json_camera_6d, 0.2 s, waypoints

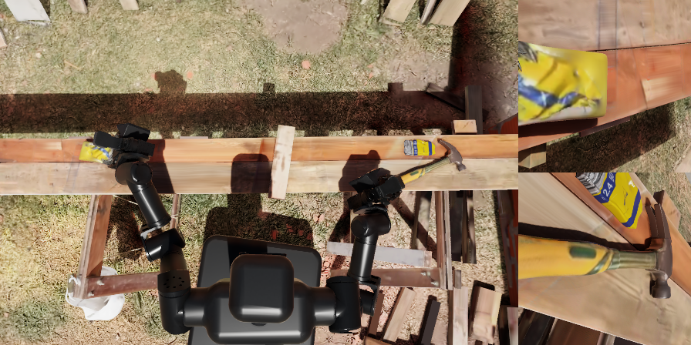R 512 47 1467, 75 -22 62, 41 89 -18, 53. L -546 -77 1443, -70 3 71, 16 -97 20, 105. Camera 1471, 0 -20 -98
{"right": {"position": [0.512, 0.047, 1.467], "rotation": [0.513, -0.392, -0.763, 0.410, 0.893, -0.183], "gripper": 0.053}, "left": {"position": [-0.546, -0.077, 1.443], "rotation": [-0.694, -0.249, -0.675, 0.155, -0.968, 0.198], "gripper": 0.105}}

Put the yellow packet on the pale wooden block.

{"right": {"position": [0.517, 0.046, 1.465], "rotation": [0.515, -0.381, -0.768, 0.397, 0.900, -0.180], "gripper": 0.054}, "left": {"position": [-0.545, -0.077, 1.442], "rotation": [-0.695, -0.244, -0.676, 0.150, -0.969, 0.196], "gripper": 0.105}}
